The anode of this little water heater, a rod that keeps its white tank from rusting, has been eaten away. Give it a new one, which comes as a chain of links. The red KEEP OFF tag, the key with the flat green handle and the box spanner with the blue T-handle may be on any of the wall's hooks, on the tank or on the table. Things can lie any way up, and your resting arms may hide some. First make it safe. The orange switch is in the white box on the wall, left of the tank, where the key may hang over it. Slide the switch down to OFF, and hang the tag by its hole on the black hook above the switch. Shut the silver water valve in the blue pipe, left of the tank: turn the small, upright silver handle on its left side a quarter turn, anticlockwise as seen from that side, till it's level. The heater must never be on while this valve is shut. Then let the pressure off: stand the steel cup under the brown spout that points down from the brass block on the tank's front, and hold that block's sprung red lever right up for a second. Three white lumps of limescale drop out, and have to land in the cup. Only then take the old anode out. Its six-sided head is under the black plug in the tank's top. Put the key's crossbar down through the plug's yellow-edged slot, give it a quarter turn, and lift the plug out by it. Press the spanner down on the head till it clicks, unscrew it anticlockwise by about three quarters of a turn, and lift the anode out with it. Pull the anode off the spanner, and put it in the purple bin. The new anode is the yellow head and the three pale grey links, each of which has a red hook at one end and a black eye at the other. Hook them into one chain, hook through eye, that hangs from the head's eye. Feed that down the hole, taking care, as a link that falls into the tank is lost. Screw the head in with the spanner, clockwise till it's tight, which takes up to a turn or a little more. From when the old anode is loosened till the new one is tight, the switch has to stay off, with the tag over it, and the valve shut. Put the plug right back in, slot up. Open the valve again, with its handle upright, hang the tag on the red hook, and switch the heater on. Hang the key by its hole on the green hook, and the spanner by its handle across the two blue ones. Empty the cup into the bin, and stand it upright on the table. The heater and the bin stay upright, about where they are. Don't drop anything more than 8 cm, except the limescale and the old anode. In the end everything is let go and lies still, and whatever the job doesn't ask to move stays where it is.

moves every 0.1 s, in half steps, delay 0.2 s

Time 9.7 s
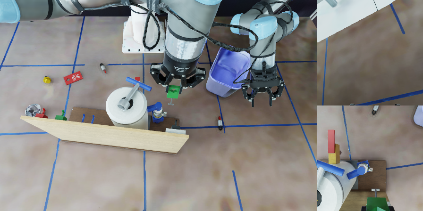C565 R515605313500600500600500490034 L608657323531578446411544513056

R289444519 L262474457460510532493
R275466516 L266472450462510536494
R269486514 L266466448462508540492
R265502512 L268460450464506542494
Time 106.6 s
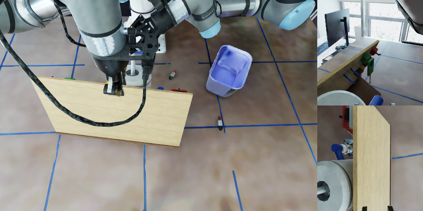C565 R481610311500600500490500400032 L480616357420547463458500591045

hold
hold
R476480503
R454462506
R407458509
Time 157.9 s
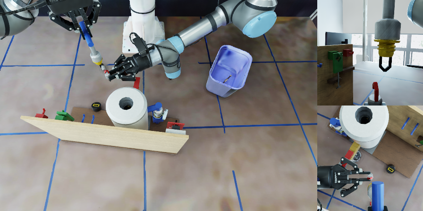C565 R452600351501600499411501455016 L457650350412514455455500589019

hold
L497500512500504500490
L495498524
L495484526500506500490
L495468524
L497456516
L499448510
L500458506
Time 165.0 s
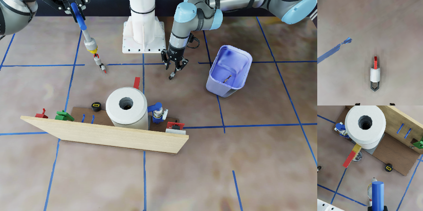C565 R452585351501600499411501455016 L527686386493599488587500451044

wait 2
L506512506
L511528515
L519554525
L524578537
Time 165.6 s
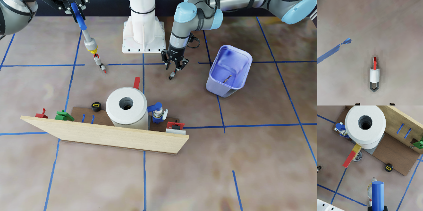C565 R452585351501600499411501455016 L527686386493599488587500451044

L522584533
L519586527
L511578515
L506574506
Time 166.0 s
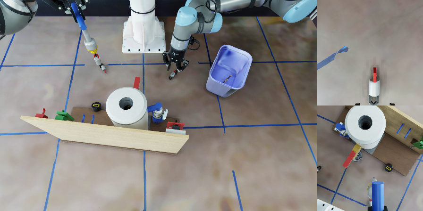C565 R452585351501600499411501455016 L530695390493599488587500451044

L502554502
L502536500
L500522500
L500512502
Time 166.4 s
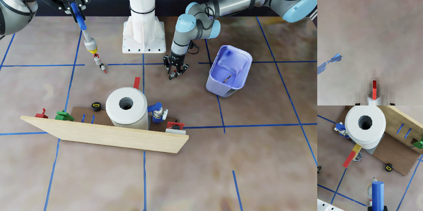C565 R452585351501600499411501455016 L530702391494599488587500451044

L500508502500502500460
L500504502500502500460
L500504502500502500460
hold
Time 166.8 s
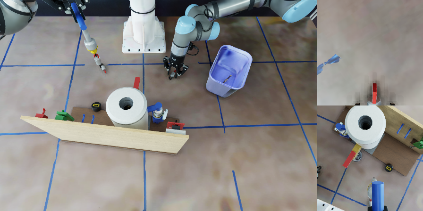C565 R452585351501600499411501455016 L530704391493599488587500451044

L500502502500502500466
L500504502500500500480
L500502502500500500481
L500502502500500500481
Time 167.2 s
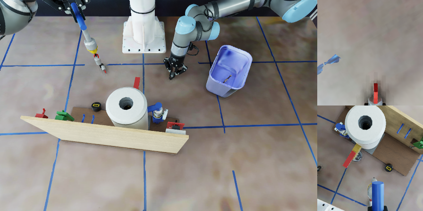C565 R452585351501600499411501455016 L530704391493599488587500451019

L500504502500500500481
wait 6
L500466502
L500430502500502500490
L470398492492532504490
L439376483483560509490
L403372473469596512490
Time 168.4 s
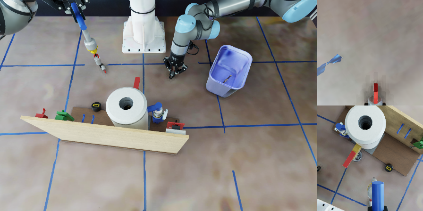C565 R452585351501600499411501455016 L530699391493599488587500450019

L376374465459622516490
L358372464447640515490
L348372466439648515490
L348370464429650510490
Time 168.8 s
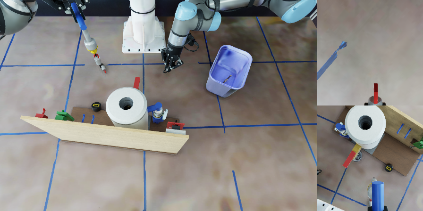C565 R452585351501600499411501455016 L518685387481596481559496420019

L350370464421648508490
L356384456412644503490
L364398451404642503490
L373414447396636499490
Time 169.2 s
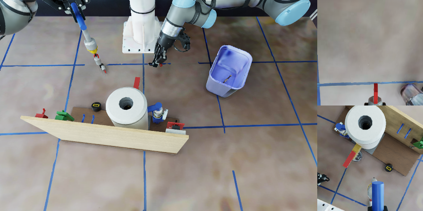C565 R452585351501600499411501455016 L500669383461588472502470405019

L381424444390630496490
L391426442382622492490
L399424443376616490490
L409434441368608487490
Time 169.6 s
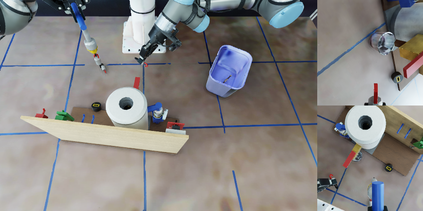C565 R452585351501600499411501455016 L484660377442574465455435439019

L415444437363600487490
L423468432357592484490
L432488424353584482490
L446500423349574480490
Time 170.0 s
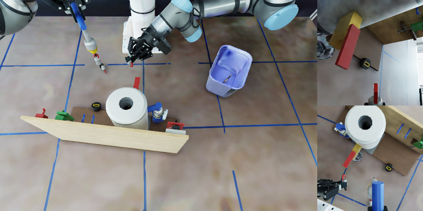C565 R452585351501600499411501455016 L473652370427555459438422505019

L460508422345566480490
L474506427345556480490
L484504429347548480490
L471496434379534484490
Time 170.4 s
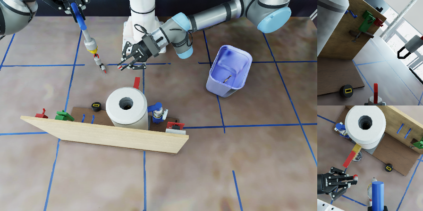C565 R452585351501600499411501455016 L466653361417533456445451567019

L455488438408522489490
L449484447442512493490
L446482457466508496490
L459484472482504497490
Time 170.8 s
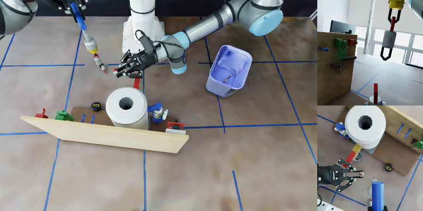C565 R452585351501600499411501455016 L462653353412517455454493588019

L473488481492502500490
L485492489
L492494494
L496496496
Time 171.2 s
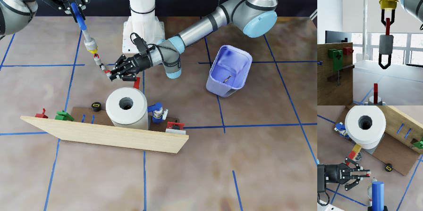C565 R452585351501600499411501455016 L458651350411514456455499589019

L498496498
L500498498
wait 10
L493498512500502500490
L489496523500506500490
L489482523
L489468523
L493456518
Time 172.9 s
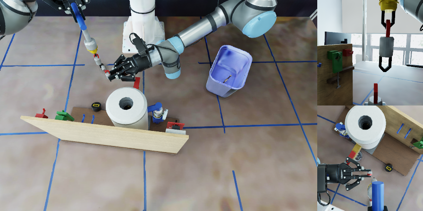C565 R452585351501600499411501455016 L457650350411514457456500590019

L497446512
L498456508
L500470504
L502482500
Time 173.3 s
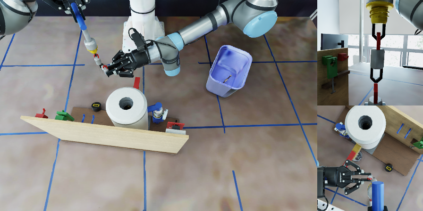C565 R452585351501600499411501455016 L456645353410514458458500591019

L502492500
L496498496
L488500493
L480502491
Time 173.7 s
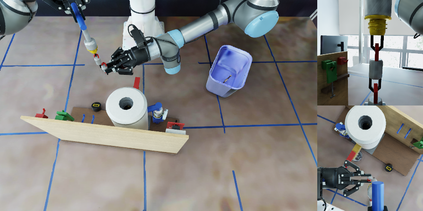C565 R452585351501600499411501455016 L456643352410514458458500591019

L475502489
L480502491
L486502493
L492506496
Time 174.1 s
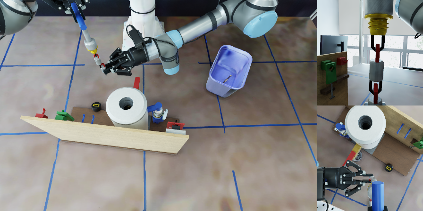C565 R452585351501600499411501455016 L453643351410514458458500591019

L496510498
L498508500
L498506500
L500504500
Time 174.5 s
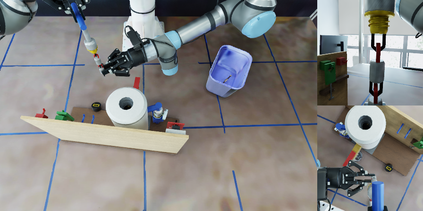C565 R452585351501600499411501455016 L452643351410514458458500591019

hold
hold
hold
L500502502500500500526
L500502502500500500526
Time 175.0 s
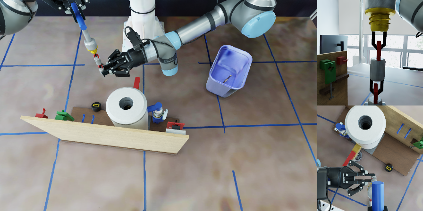C565 R452585351501600499411501455016 L452644351410514458458500591019

L500500502500500500526
L500500502500500500526
L519498511500500500522
L539494520500500500507
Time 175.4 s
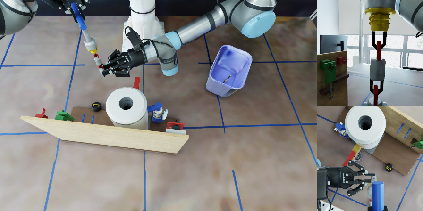C565 R452585351501600499411501455016 L452644351410514458458500591037

L554504535510498499500
L561516549522496497500
L523560561556490493500
L480600571587486489500
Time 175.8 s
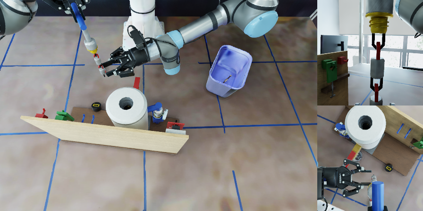C565 R452585351501600499411501455016 L457644353410515458457498590044

R500496500 L448636583615476484500
R500490500 L425662594635468481500
R500476500 L412672604642454473500
R500464500 L404672609644446466500
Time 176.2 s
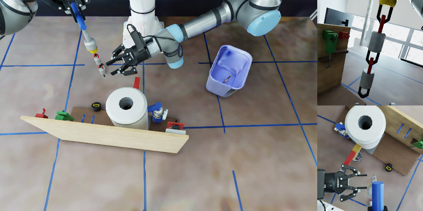C565 R452585352501600499411501455016 L455656362414535462451468581044

R500450500 L394662613639438451500
R500440500 L386650616635432439500
R500436500 L397622623628426427500
R500436500 L409594629620420418500
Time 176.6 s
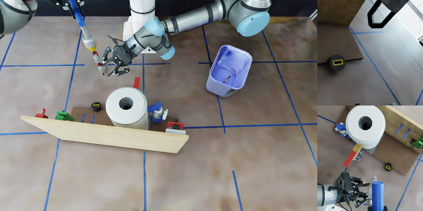C565 R452580352501600499411501455016 L442677374430567475429440538044

R500442500 L435552639611412412500
R500450498 L454516646601408407500
R502460498 L473492629580420418500
R502470498 L486478611564432429500
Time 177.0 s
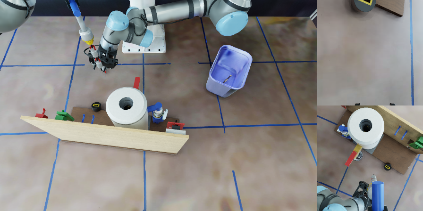C565 R452573352501600499411501455016 L431688389463593498408463485044

R502480498 L494478578541454452500
R500488500 L499484550526472469500
R500492500 L501490528513484483500
R500494500 L499496514506492492500
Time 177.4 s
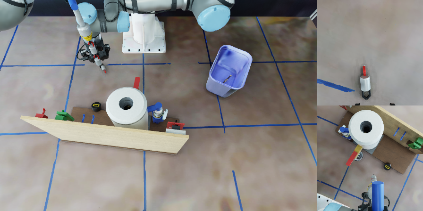C565 R452570352501600499411501455016 L429686401487598516411496455044

R500496500 L500498508502496496500
L500500506
L500500504
L500500504
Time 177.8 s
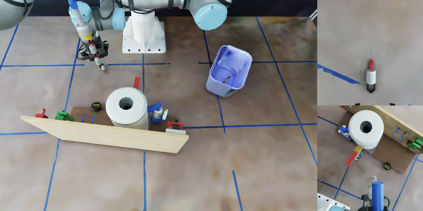C565 R452570352501600499411501455016 L429685402490598518412500452044

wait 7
L504514494
L509530488
L515558479502496500500
L524582471
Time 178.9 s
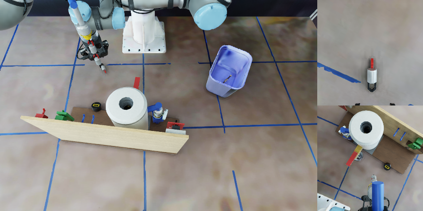C565 R452569352501600499411501455016 L429686403490598518412500452044

L523590473
L521590481
L515582491
L508576498
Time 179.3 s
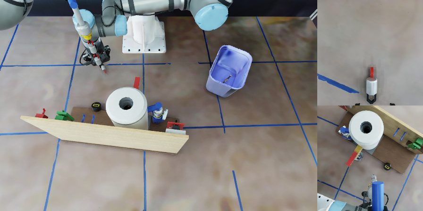C565 R452569352501600499411501455016 L431694400490598518413500451044

L506556500
L502538502
L500520502
L500512500
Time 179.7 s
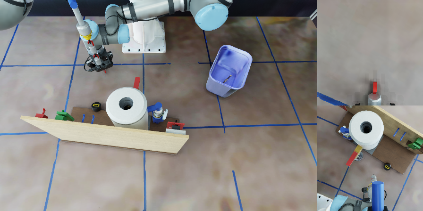C565 R452569352501600499411501455016 L432702400490598519413500451044

L502506500500498500460
L502504500500498500460
L502504500500498500460
L502504500
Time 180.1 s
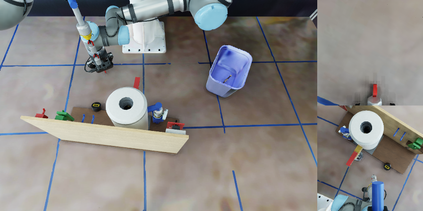C565 R452569352501600499411501455016 L432703400490598518413500450044

L502504500500500500466
L504504500500500500480
L504504500500500500482
L504504500500500500482
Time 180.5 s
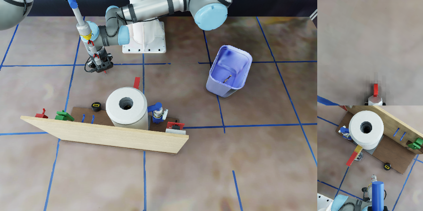C565 R452569352501600499411501455016 L431703400490598518413500450019

L504504500500500500482
L504504500
L504504500
L504504500
L504504500
L502504500
L502504500
L502466498498502500490
L500428496
L485424473483528517490
L469428450468554534490
L458454424445584553490
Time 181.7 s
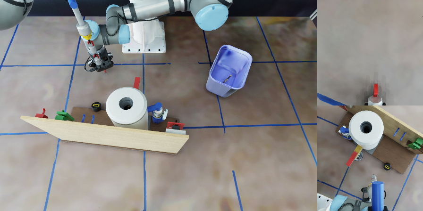C565 R452570352501600499411501455016 L432699400489598518413499451019

L447472405429604564490
L449474395412616567490
L456470392398620569490
L471460400391624556490
